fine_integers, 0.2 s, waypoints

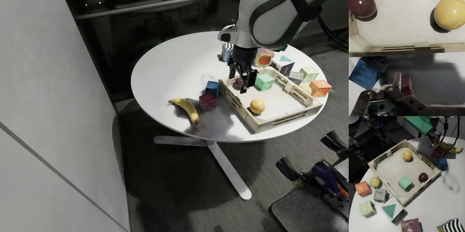R 552 118 130, 2 -2 -100, -98 20 -3, 87. Camera 147 533 547, 65 -25 -72, -42 -90 -7
55246,11818,12971,-19841,24245,-449,8691

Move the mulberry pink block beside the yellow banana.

61101,17942,10497,-22832,21596,38,8725
